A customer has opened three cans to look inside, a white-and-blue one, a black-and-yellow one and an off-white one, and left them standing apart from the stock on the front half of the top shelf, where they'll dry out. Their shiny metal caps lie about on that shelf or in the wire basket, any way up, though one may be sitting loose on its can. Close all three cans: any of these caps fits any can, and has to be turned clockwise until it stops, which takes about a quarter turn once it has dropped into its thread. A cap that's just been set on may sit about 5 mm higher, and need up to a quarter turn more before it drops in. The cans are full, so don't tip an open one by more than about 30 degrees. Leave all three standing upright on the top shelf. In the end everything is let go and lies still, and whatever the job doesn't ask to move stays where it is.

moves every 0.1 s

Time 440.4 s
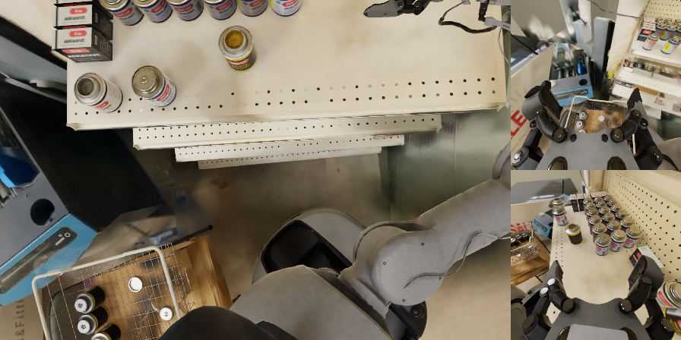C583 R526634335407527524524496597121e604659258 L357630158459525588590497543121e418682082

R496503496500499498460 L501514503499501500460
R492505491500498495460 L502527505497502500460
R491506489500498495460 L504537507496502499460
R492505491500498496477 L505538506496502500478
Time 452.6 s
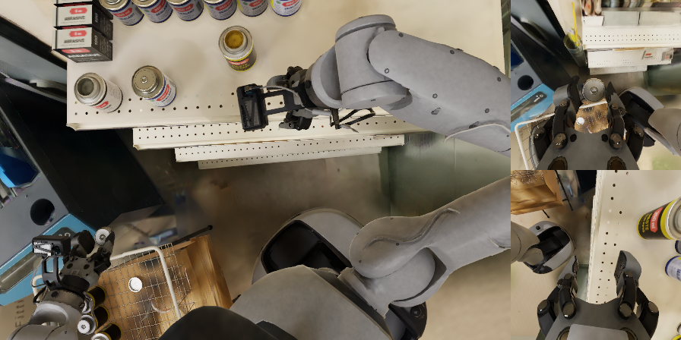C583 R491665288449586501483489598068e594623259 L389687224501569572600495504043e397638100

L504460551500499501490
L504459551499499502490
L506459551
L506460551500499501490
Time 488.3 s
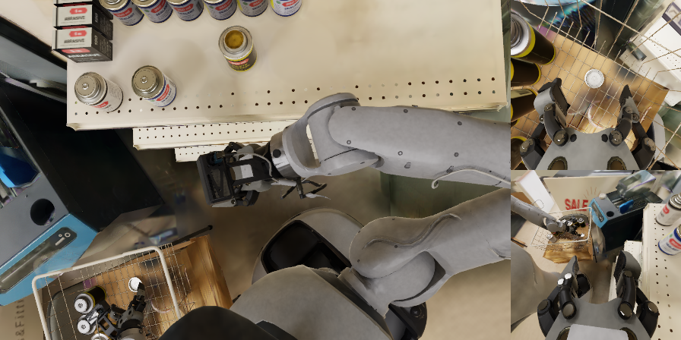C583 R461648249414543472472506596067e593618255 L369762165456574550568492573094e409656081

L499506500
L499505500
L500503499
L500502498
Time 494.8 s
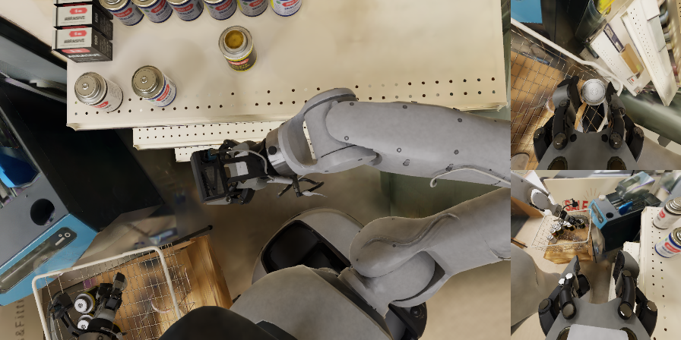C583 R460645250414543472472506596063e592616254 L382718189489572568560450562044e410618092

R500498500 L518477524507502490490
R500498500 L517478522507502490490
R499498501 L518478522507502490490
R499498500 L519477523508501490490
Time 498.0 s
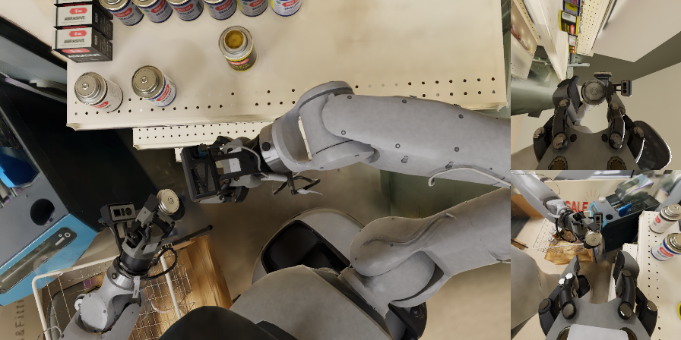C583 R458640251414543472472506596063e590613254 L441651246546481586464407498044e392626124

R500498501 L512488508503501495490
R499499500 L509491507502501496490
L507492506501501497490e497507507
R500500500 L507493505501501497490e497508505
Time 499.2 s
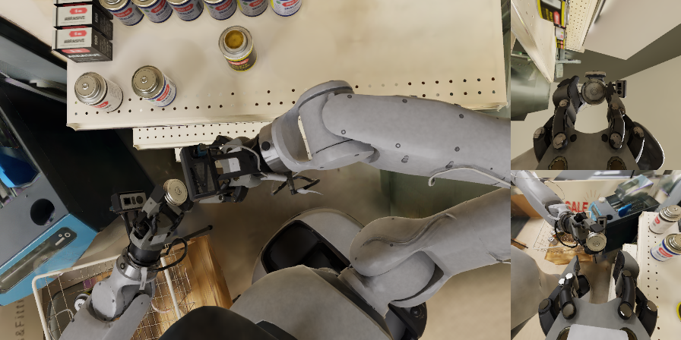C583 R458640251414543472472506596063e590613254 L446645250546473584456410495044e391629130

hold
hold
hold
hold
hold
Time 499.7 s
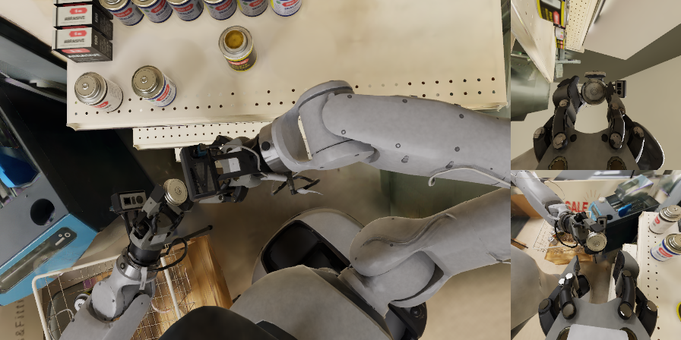C583 R458640251414543472472506596063e590613254 L446645250546473584456410495044e390630130

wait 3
R492505497
R485509495
R489510495
R491509495
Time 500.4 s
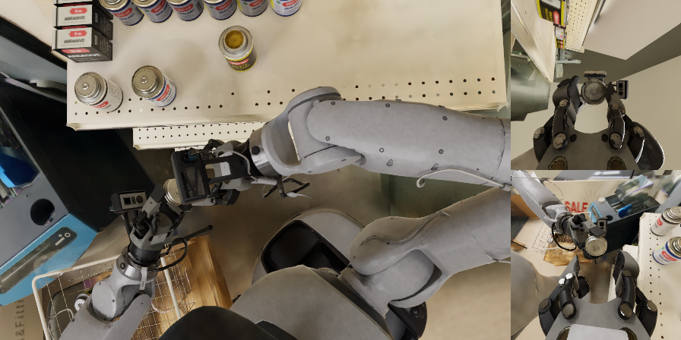C583 R454642250414542473472506596063e586610255 L446645250546473584456410495044e390630130

R490507495
R490508495
R491508496
R493507497
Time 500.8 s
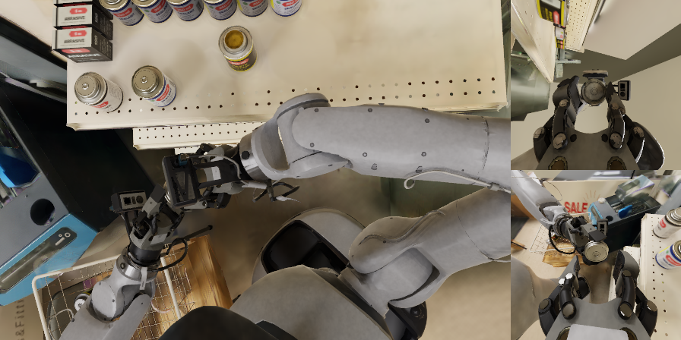C583 R450643248414543473472506596063e582608256 L446645250546473584456410495044e390630130

R494506497
R494505497
R493505496
R495504497
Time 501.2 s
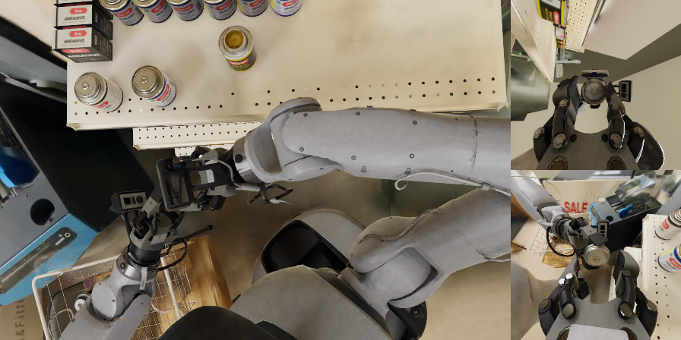C583 R448645247414543473472506596063e580606256 L446645250546473584456410495044e390630130

R498503499
R499502500
hold
hold
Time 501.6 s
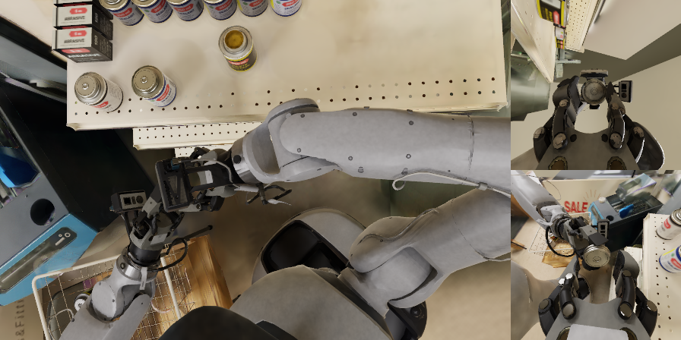C583 R447645247414543472472506596063e579606257 L446645250546473584456410495044e390630130

hold
hold
R500500500500500501460
R500500500500500501460
R501501499499500500460
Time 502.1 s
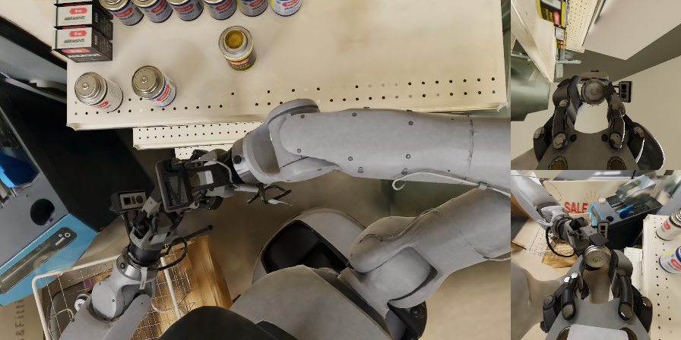C583 R447645247414542472472506596043e579606257 L446645250546473584456410495044e390630130

R500501500499500500460
R500500500500500500460
R500500500500500500460
hold
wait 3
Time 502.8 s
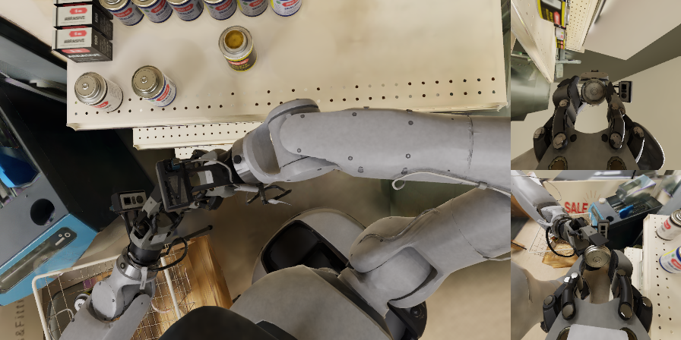C583 R447645247414542472472506596043e579606257 L446645250546473584456410495044e390630130

L500499499501500499540
L500499499501500499540
L500501500500500500540
L500501500499500500526
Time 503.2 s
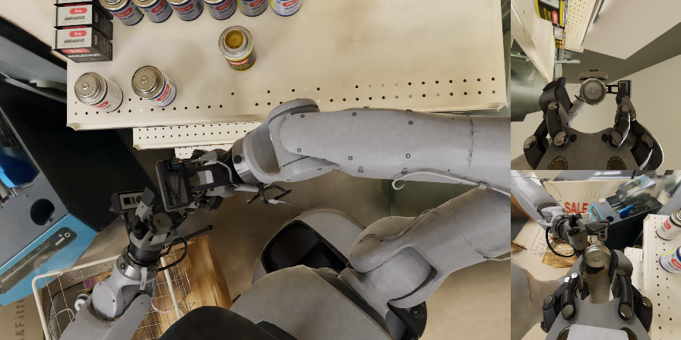C583 R447645247414542472472506596043e579606257 L446645250546472584455411495086e390630130

L500501500499500500512
L500500500500500500505
hold
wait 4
L489506493
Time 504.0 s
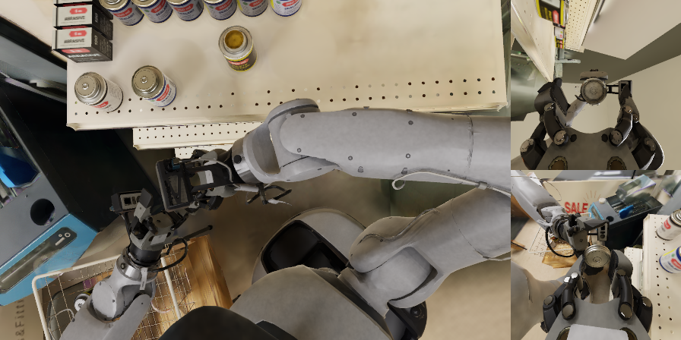C583 R447645247414542472472506596043e579606257 L446645250547472584456411495094e390630129

L477512485
R504500501501500498490 L471517488500498506500
R507500501501500497490 L474518494502497512500
R508498502501501497490 L490510507503496517500
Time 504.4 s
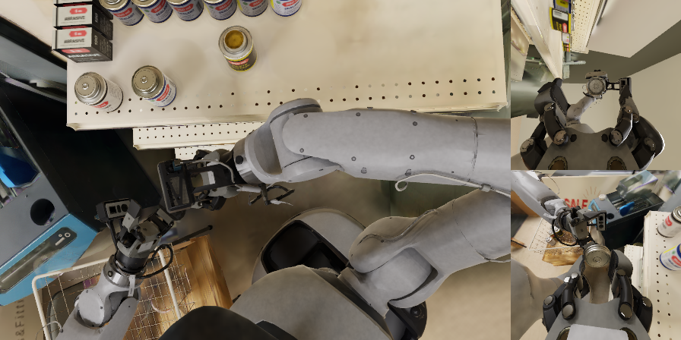C583 R449646247415545473472506596043e580606256 L437651246547476585466406492094e391631124

R509498503502501497490 L503505517503496519500
R509498503502501497490 L513500520504497520500
R509498502502501496490 L512501521504497520500
R512498502503501495490 L512502521503497520500e506486520
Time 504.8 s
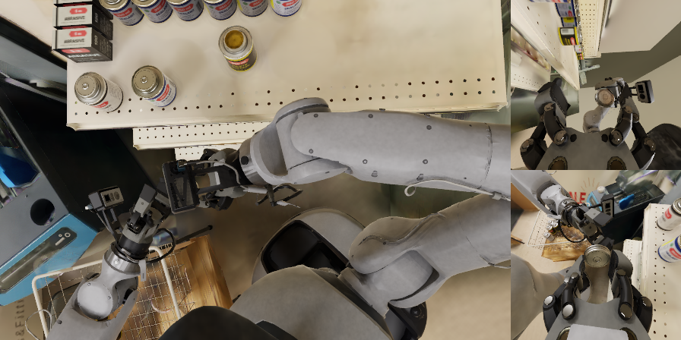C583 R453646248418551475474505596043e583606253 L441651254548486586494401487094e392624132

R514498503503501495490 L512502521503497520500e507487520
R515498503503501495490 L513500521504497519500
R515498503503501495490 L513500521505497519500
R516498503504502494490 L513501521505496520500
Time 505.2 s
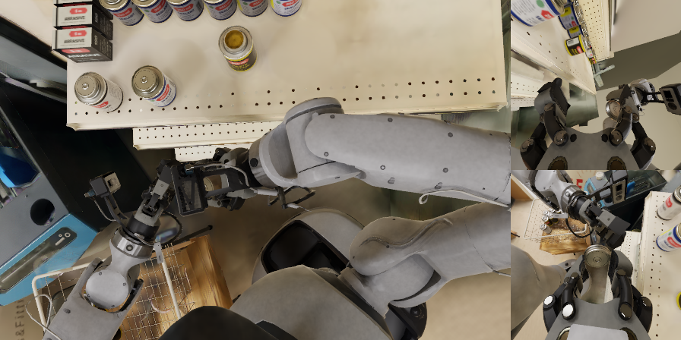C583 R459647249422559478475503597043e586606249 L446652263546494589522404483094e396618141

R516498503504502494490 L513503521504496520500
R516499503503502495490 L514504521504497520500
R516499503503501495490 L513504521505497520500
R517499502503501494490 L512504521505496520500
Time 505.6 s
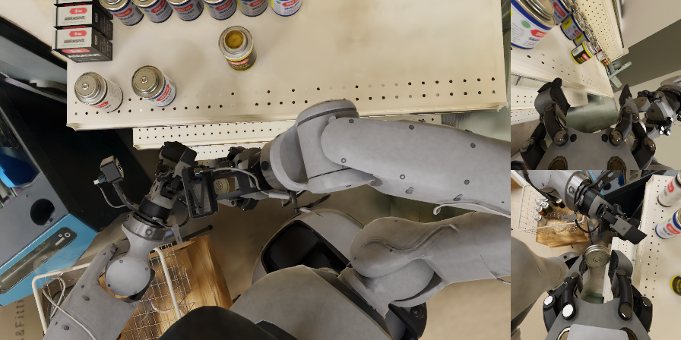C583 R466647250428567483477500597043e589607245 L451653271541502591549415479094e402612150

R516499502503502495490 L512504520504496519500
R516499502504502495490 L513503520505497519500
R517501501504502494490 L513503521505497520500
R518501501503501494490 L513504521505496520500
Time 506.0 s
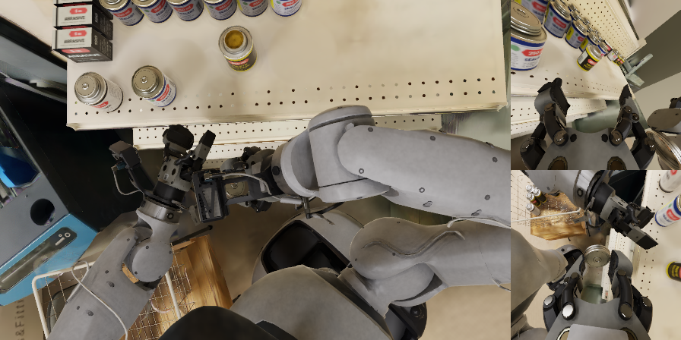C583 R472647250432573487479497598043e591607241 L455655279536507593569431478094e409607158

R518501501503501495490 L514503520506496519500e520494522
R518500501503502495490 L515504520506497519500e520496522
R518501500503502494490 L515504520506497519500
R518502500504502494490 L514505520505497519500
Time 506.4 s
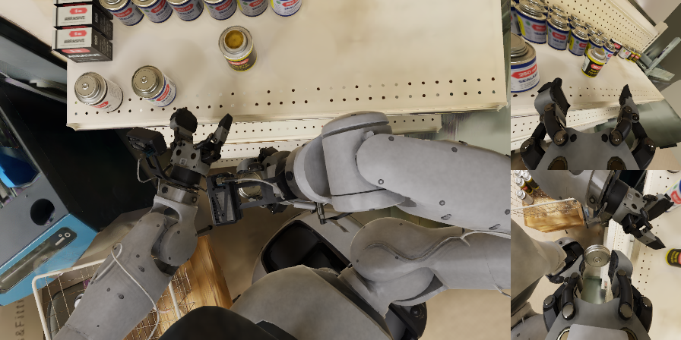C583 R481648251439579493481494598043e594608237 L460657288527509596588457479094e419605169

R518502500504502494490 L514505520506497519500
R517501500503501495490 L512505519506497518500
R514501500502501496490 L510507516504497515500
R511501500502501497490 L507505513504497512500
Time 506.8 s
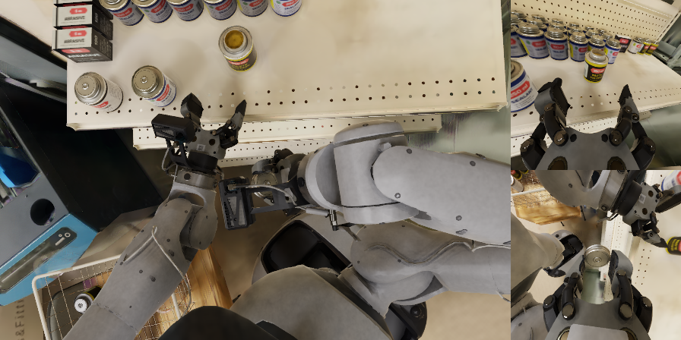C583 R487649251445583497482492598043e596609233 L465659295521508597596479481094e428604177

R509501500502501497490 L506504510503498510500
R508501500 L504504508502499508500
R506501500501501498490 L503503506502499507500e501506506
R505501499e500498491 L502503505502499506500e498507505
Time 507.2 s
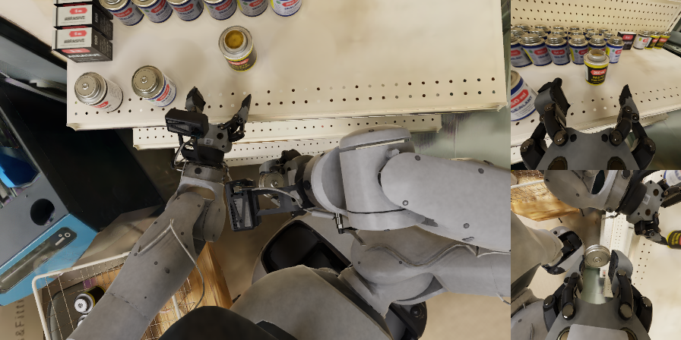C583 R490650251448585499483490598043e597610231 L467661298518507598598491483094e432606180

R504500499 L503503505501499503500
R504500501501501499490 L503503505501499504500
R504500500 L504503504501499504500
R504501500501500499490 L503503504501499504500
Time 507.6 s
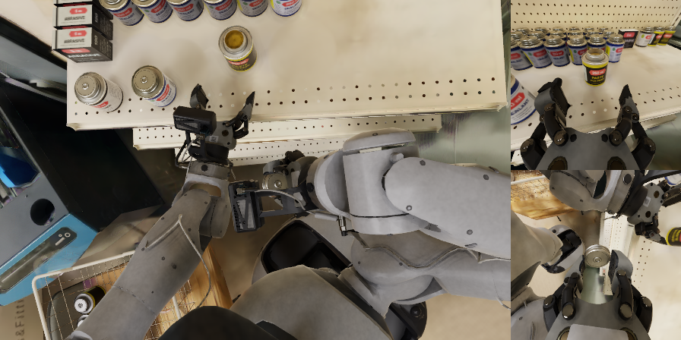C583 R492650251449586501483489598043e597610229 L468662300516507598599496484094e432607182

R502501500 L501501503e496505502
Le493505501
hold
hold
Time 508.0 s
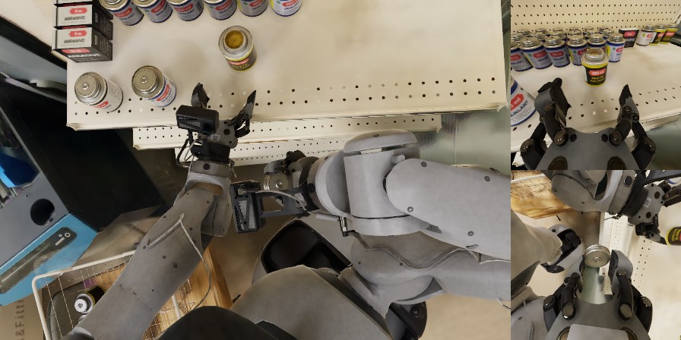C583 R492650251449586501483489598043e597610229 L468663300516507598599498484094e432609183

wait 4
L501502507
L503504515
L507507523
L508509529e501526518
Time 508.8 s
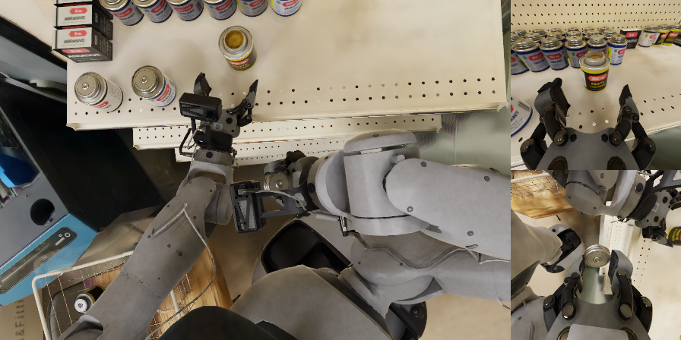C583 R492650251449586501483489598043e597610229 L469663306516507599599498484094e433611186

L505507519e495522512
L504504517
L505502519
L505502520
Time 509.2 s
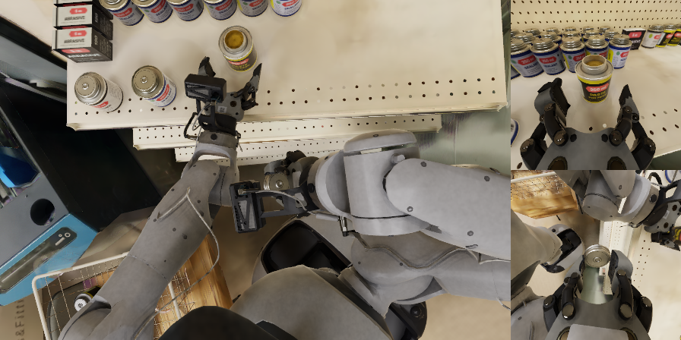C583 R492650251449586501483489598043e597610229 L470665314516507599599498485094e433619191

L503502511e496515506
L502503509e493516505
L502501510
L502501510
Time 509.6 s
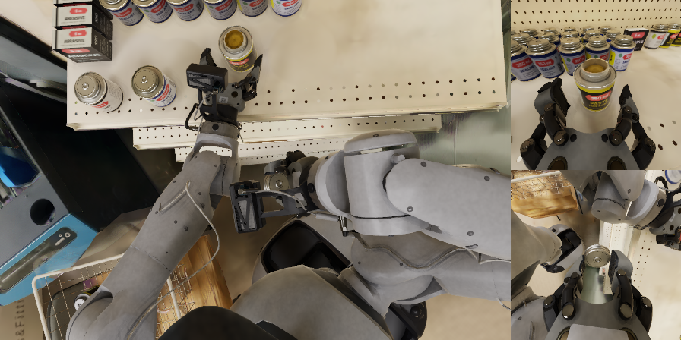C583 R492650251449586501483489598043e597610229 L471666319515507599599498485094e433624193

L504501508
L503501506e496512503
L503502505e494513503
L501501505
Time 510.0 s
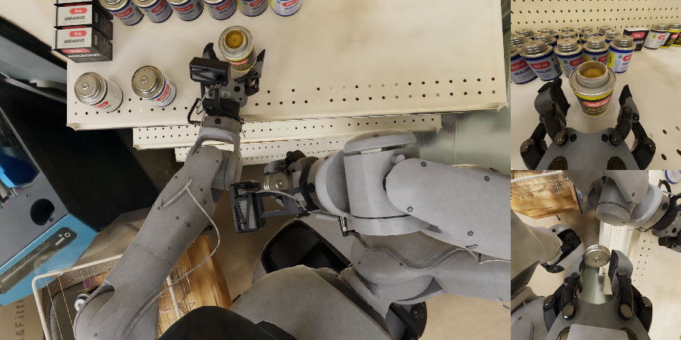C583 R492650251449586501483489598043e597610229 L472666322516507599599498484094e432628194

L501501506
L503501505
L503501503
L502501501e496506501
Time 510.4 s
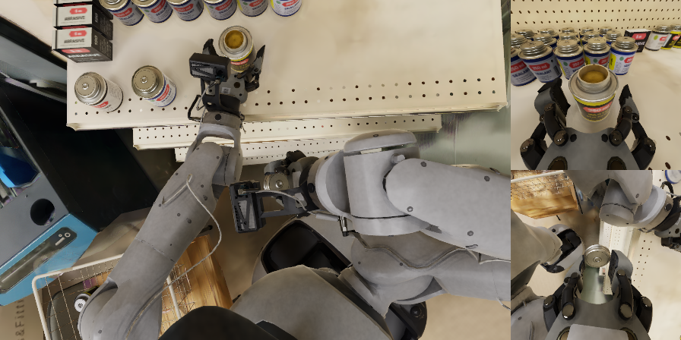C583 R492650251449586501483489598043e597610229 L472666324516507599599498484094e433629195

Le496506500
hold
hold
hold
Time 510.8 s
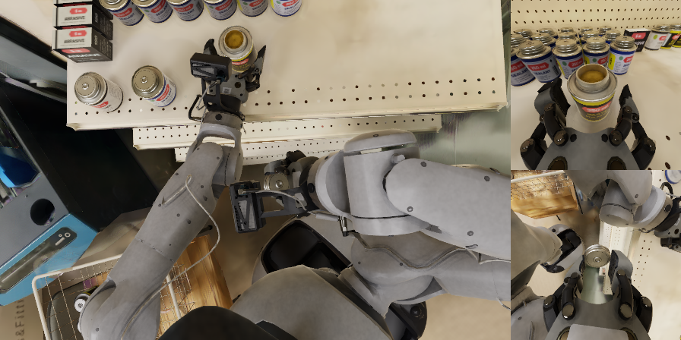C583 R492650251449586501483489598043e597610229 L472666324516507599599498484094e432630195

L500500500501500500460
L500500500501500500460
L500501500500500500460
L500501500500500500460
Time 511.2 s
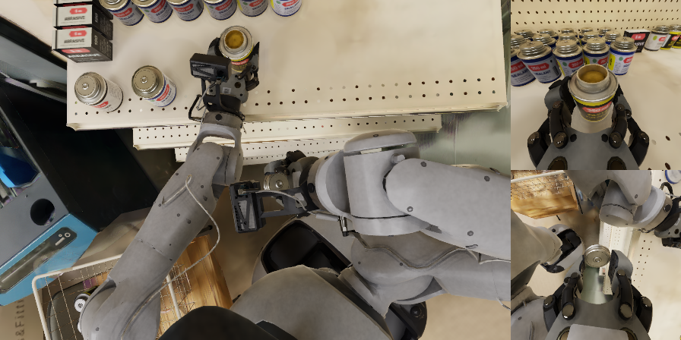C583 R492650251449586501483489598043e597610229 L472666324516506599599498484067e432631195

L500501500500500500460
L500501500500500500460
L498490492
L497479484
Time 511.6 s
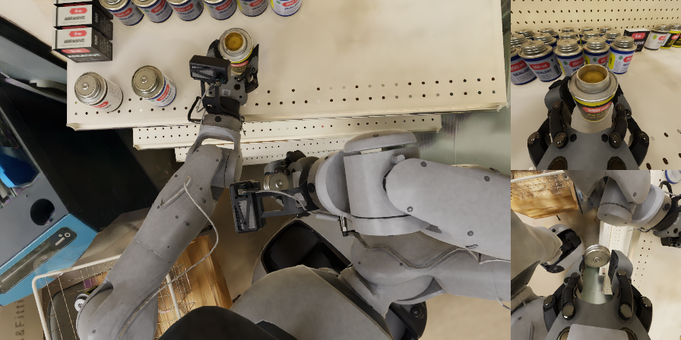C583 R492650251449586501483489598043e597610229 L472665322516507598599498484067e430629194

L494474475
L493473471502500500490
L492477469503499501490e476483478
Re498496494 L492482467503499501490e477487478
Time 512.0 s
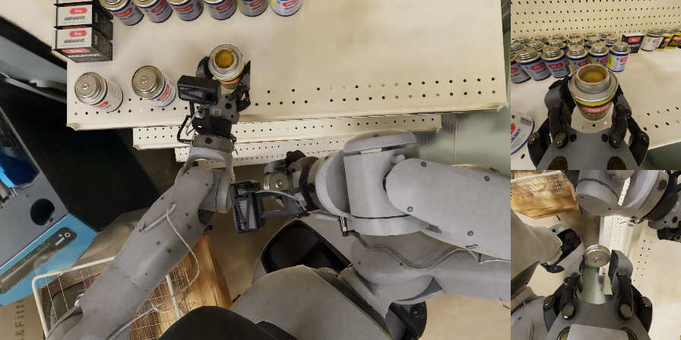C583 R492650251449586501483489598043e597610229 L469658310514507599599500486067e423621186

Re497496493 L492488465
L491491464503499500490
R495502499501498498490 L491493465503499501490
R489505499502496497490 L492496464503499501490
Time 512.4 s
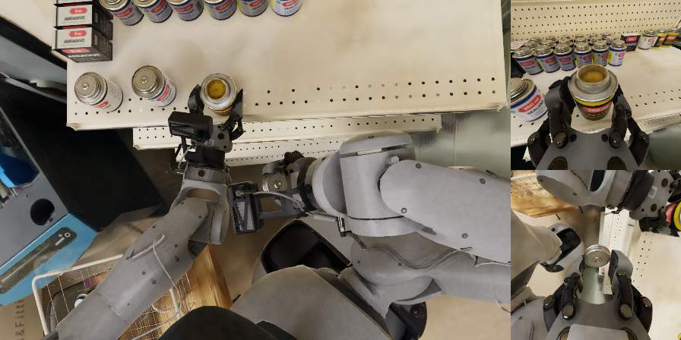C583 R491650251450586501482489598043e596608228 L466657297513505599599500487067e416617178

R486507500503494496490 L490497464503499501490
R483509501503493495490 L489501465502499501490
R479511500504492494490 L489504466502498502490
R478513500505491493490 L490506467503498502490
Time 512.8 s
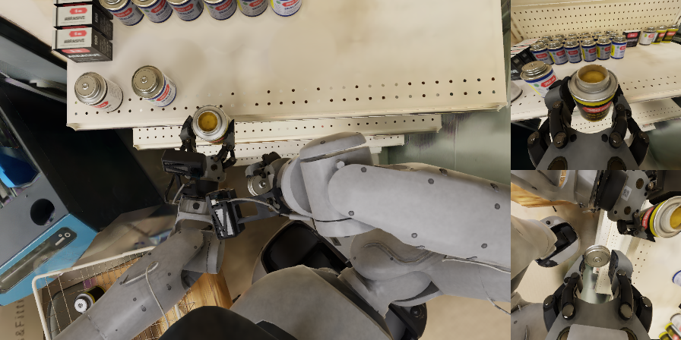C583 R484654251456590501471484594043e587600231 L461659282510503599599503490067e409616170

R478514500505491493490 L491513470503499502490
R478514499504491493490 L490519473502499502490
R478514499504491493490 L489523474501498502490
R477514499505491493490 L490524477
